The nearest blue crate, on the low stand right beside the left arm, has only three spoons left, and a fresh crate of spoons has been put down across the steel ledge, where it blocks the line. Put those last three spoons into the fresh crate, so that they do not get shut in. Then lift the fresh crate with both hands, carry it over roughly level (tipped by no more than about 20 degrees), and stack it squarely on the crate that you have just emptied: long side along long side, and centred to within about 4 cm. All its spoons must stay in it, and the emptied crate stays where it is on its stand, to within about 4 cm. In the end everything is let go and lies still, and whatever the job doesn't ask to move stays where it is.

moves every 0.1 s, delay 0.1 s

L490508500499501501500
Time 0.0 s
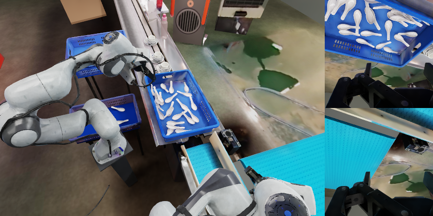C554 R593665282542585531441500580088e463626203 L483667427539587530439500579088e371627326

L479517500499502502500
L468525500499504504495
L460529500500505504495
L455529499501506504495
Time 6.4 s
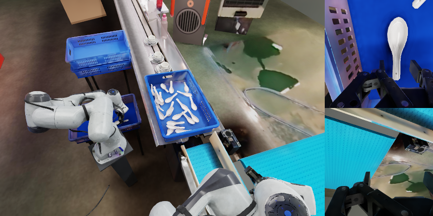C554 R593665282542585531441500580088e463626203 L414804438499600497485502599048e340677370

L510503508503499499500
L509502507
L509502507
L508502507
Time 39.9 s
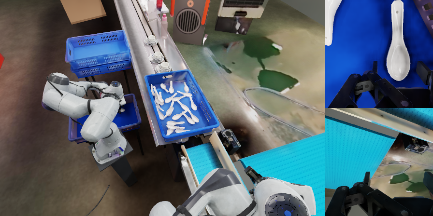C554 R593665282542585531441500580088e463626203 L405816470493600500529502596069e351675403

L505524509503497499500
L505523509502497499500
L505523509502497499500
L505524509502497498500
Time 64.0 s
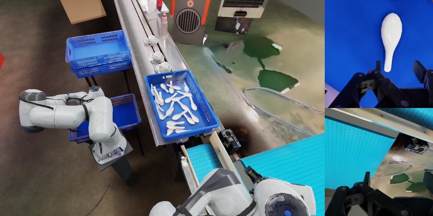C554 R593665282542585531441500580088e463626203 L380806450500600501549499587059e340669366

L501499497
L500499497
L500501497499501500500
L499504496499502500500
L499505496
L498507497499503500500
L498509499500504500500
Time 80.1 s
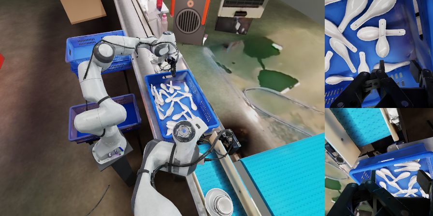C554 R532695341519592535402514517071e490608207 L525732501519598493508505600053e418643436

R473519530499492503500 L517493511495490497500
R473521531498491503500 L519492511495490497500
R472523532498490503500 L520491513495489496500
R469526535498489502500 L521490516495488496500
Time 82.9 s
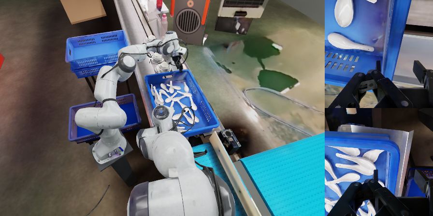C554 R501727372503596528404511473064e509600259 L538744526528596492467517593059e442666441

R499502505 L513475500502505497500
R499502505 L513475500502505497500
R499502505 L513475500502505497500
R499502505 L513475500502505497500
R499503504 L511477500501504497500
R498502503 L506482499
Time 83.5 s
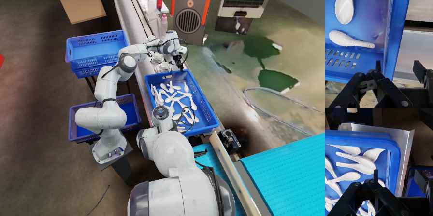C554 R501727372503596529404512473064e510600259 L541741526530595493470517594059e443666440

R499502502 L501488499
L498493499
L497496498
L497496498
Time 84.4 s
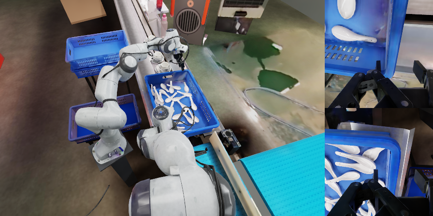C554 R500728373503596529404511473064e510600260 L542739526531595492471517594059e444666440

L497497499
L498498499
L498499499
L499500498
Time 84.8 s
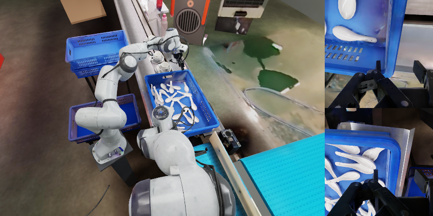C554 R500728373503596529404511473064e510601260 L542738526531595492471517594059e444665440

L499501498
R500508500 L500508497
R500517500 L501515495
R499526499 L502523494
R499530499 L503527494
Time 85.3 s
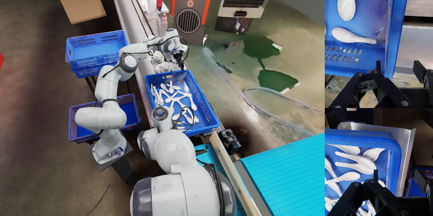C554 R500730373504595530404512473064e511601262 L541739526529595492471517594059e444665440

R500526498 L505524496
R502522499 L506523498
R503517499 L506522499
R503514500 L506520500
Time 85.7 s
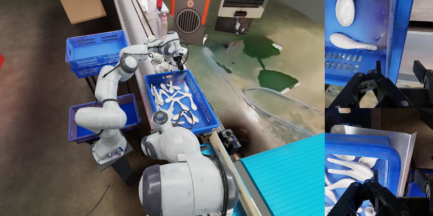C554 R500738373503596529404511473064e515603268 L540745525528596491472517594059e444667440

R501510500 L506518500
R500509501 L506516500
R499509501 L506516500
R500509500 L506516501
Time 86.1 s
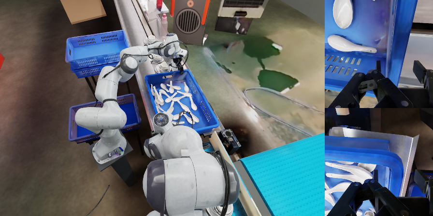C554 R500741373503596529404511473064e516604271 L541748524529595491472517594059e444668440

R500510500 L506516501
R500508500 L506515501
R500505501 L506512501
R500502501 L506510502503500498500
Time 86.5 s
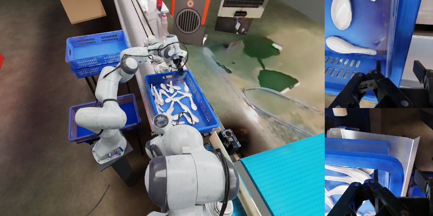C554 R500744372503596529404511473064e517605274 L541750524529595491471518594059e444669441

L505508502503500498500
L505508502
R501500500500500499460 L504508501502500499460
R501500499500500499460 L504508501502500499460
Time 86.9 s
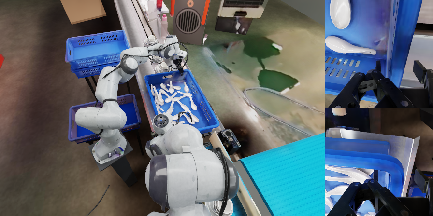C554 R500744373503596529404511473064e517606274 L541750524529595491471518594058e444669441

R501499499500500499460 L504508501502500499460
R501499499500500499460 L504508501502500499460
R501499499500500499466 L503508502502500499473
R499500497499500500477 L501508505503499499482
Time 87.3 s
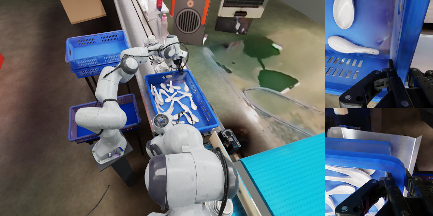C554 R501744374503595530404512474016e517606274 L542750523529595491472518594016e444669441

R497501496499500500485 L501508505503499499484
R497501496499500500485 L501508505503499499484
R497501496499500500484 L501508505503499499484
R497501496 L501508505
R497501496 L501508505
R497501496 L501508505
R497501496 L501508505
R497501496 L501508505
R497501496 L501508505
R497501496 L501508505
R497501496 L501508505
R497501496 L501508505
R497501496 L501508505
R497501496 L501508505
R497501496 L501508505
R497495496 L500500505503499499490
R497489496 L500492505503499499490
R498480497500500498490 L499477505503499498490
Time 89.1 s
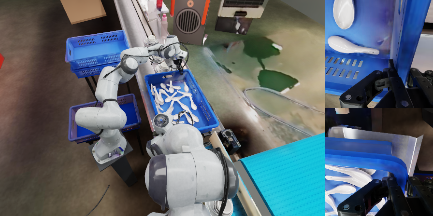C554 R501744374503595530404512473016e517606274 L542750523529595491472518594016e444669441

R499471498500500497490 L498462505504499497490
R501462499501500495490 L497446506504498495490
R504453501502499494490 L497430507505498494490
R501447502503499494490 L493422508505498494490
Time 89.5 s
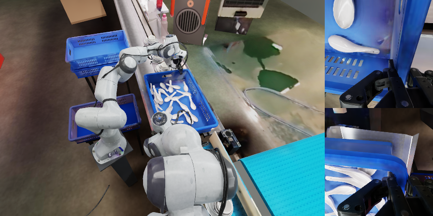C554 R499740374504596529404512474016e515604271 L541746524531594491473518595016e440666441

R496444501503499494490 L488422507505498496490
R486449501502499495490 L476434506503497497490
R478456500501499496490 L466447506502497498490
R479464499501498497490 L467459505501497498490
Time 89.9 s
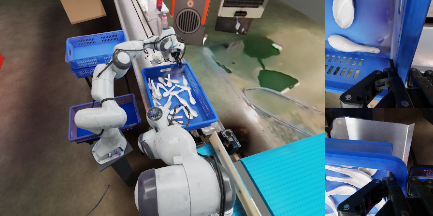C554 R494730376506595531405515474016e512602266 L535731526534594494473516595016e433659441

R481472498501497497490 L462469506501495498490
R484478497501496497490 L460474506501494498490
R486480496501495497490 L458476506501494498490
R489481496501494497490 L455476506502492498490
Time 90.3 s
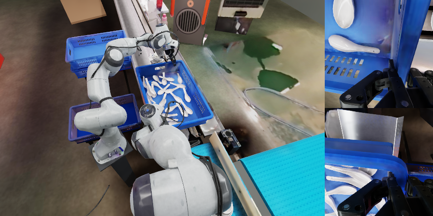C554 R487728377505595531406515470016e510602265 L522729528533594494470517594016e423655440

R492482497501493497490 L454475507502491498490
R495483497501492497490 L453474508503491498490
R499483497501492497490 L453474507503490498490e457478486
R501484497501491498490 L453475506503489498490e458478484
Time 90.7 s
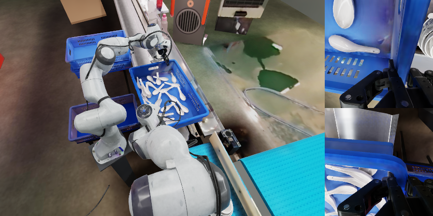C554 R484727376504595531408516465016e509602264 L510730530534594495465517592016e414652439

R503484496501491498490 L453475505503489498490
R505484497501490498490 L452476504503489499490
R506484497502490498490 L453476503503489500490
R507484496502489499490 L454475502504489500490
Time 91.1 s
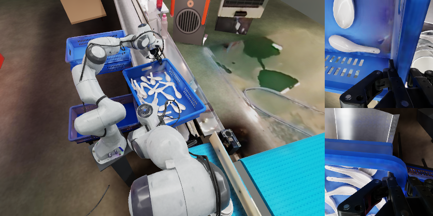C554 R483727376502595531412516456016e509602264 L492729532535594499455518588016e401648435

R508485496502492499490 L469475500504491500490
R509485496502492499490 L469476499504491500490
R510485497503492499490 L468476499504491500490
R511484498503491499490 L462477499503489500490
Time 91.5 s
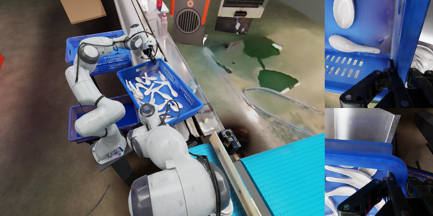C554 R482727376499596530415515449016e509602264 L482729532534594502449517585016e394646432

R512483499503493498490 L471477499503491500490
R513483499504492498490 L469476498503491499490
R513484500504492498490 L467477498503490499490
R514484501504491498490 L461477497503489500490
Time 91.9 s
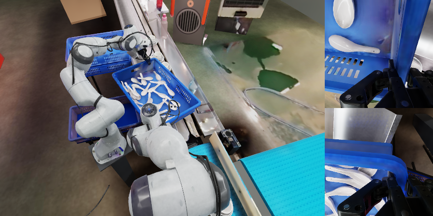C554 R482727376496596529419514443016e509602264 L470729531534594504443517581016e388643428

R514484501504492498490 L471477498503491500490
R513484502503492498490 L468477497503490500490e480484477
R514484503503491498490 L465478496503490500490e480484475
R515484504503490499490 L460479496503488500490
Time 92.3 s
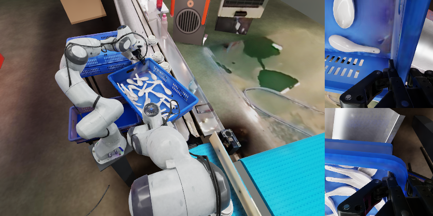C554 R483727376494595529424515437016e509602264 L458729530533594507437517576016e382640422

R514484503503492499490 L469479497503490500490
R513484505503492499490 L467479496504490501490
R512485506503491499490 L465479496504490501490
R513485508503490499490 L460479496504488501490
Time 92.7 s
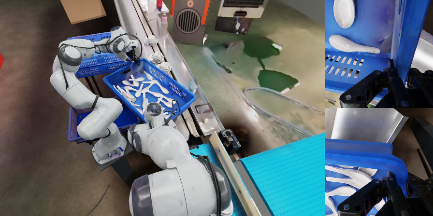C554 R484727377492595529429515431016e510602265 L447729528533594510431517570016e376638417

R512485508503492499490 L469480498504490501490
R511485510503492499490 L466480498504490501490
R511485512503491499490 L463480497503489501490
R512485513503490499490 L457480496503488502490
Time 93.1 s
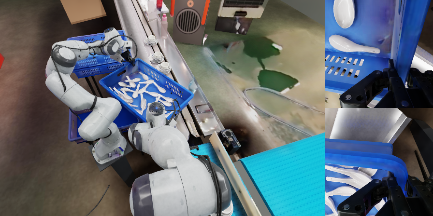C554 R484728377490595529434515426016e510602265 L438729526532594512427517566016e372636411

R512484512503491499490 L466480498503490502490
R511485513503491499490 L464480496503489502490
R511484514502491500490 L462481494503488502490
R512484515502489500490 L457481492503487502490
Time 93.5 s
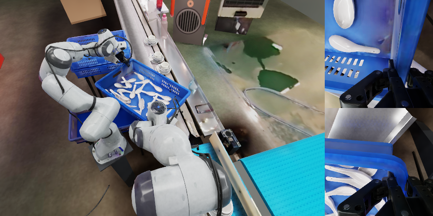C554 R485728379488595528440516422016e511602267 L427728523531594515422517560016e369634406

R511484513502491500490 L466481495503489501490e493487474
R510484514502491500490 L465481494503489501490e493487473
R509485515502491500490 L463481492503489502490
R510485516502490500490 L459482490503488502490
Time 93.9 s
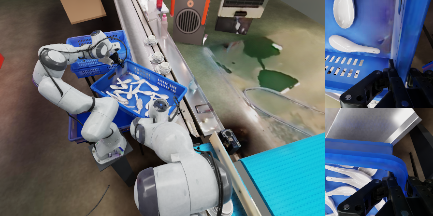C554 R485728381486595527447516416016e512603269 L414728520530594517417517553016e365633398

R510485514502492500490 L468482493503490502490
R509485515502491500490 L466482491503489502490
R509485516502491500490 L464482490503489503490
R509485518502489501490 L459482488502488503490
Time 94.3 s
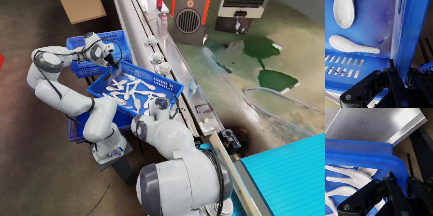C554 R486728384484595526454516413016e513604271 L404728516529594520413517546016e362631392

R508485516502491501490 L468482491502490503490
R507485517502491501490 L466482489502489503490
R507485518502490501490 L465482488502489503490
R507485520502489501490 L460483485502487503490
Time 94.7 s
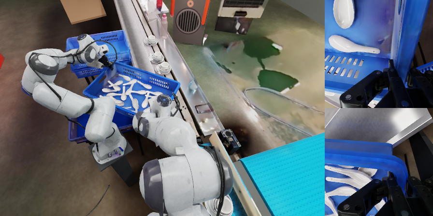C554 R486728387482595525461516409016e514605274 L393728512526594522409516539016e361630386

R507484517502491501490 L469483489502490503490
R506485518502491501490 L467483487502489502490
R506484520502490501490 L466483486502489502490
R506484522502489500490 L462484483502487502490
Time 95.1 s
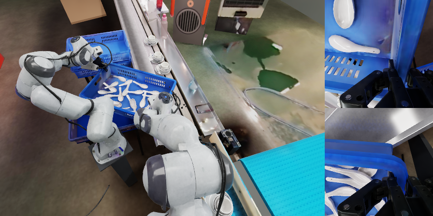C554 R485729390479595523469516406016e516607277 L383728507524594524406516531016e360628379

R507484519502491500490 L471484487502489502490
R506484521502490500490 L470483486503489502490
R506484523502490500490 L469483485503488502490
R506484525502489500490 L465484482503487502490
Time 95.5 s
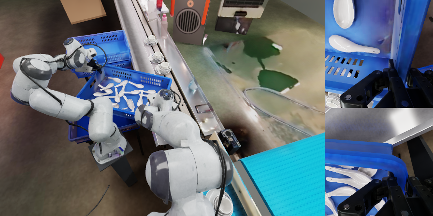C554 R484729393477595521476515404016e517609280 L372728501521594526404515523016e360627373

R507484522502491500490 L473484487502490502490
R506484524502490500490 L472484486502489502490
R505484525503490500490 L471484484502489502490
R505484528503489499490 L467484480502487502490
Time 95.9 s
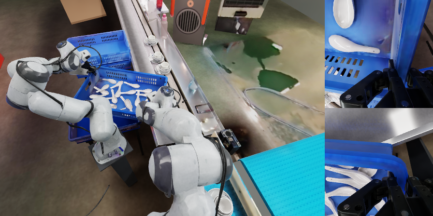C554 R483729397475595519484515402016e519611284 L363728495518594528402514515016e360625366

R505483524503491499490 L475485485502489502490
R504483525502490499490 L473485482502489502490e509490477
R503483526502489500490 L471486481502488502490e510490477
R502483529502488500490 L467486477502487502490
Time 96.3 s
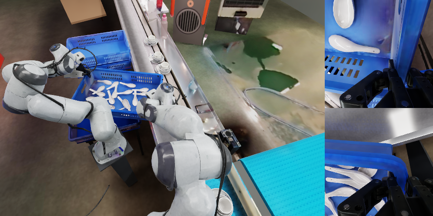C554 R482730401473595516493515401016e520614288 L353727489516594530401514506016e361624360

R502484525503491500490 L475486484502489502490
R501485527503490500490 L474486482502489502490
R499485528503490500490 L472486481502488502490
R498484530502488500490 L469486476502487502490
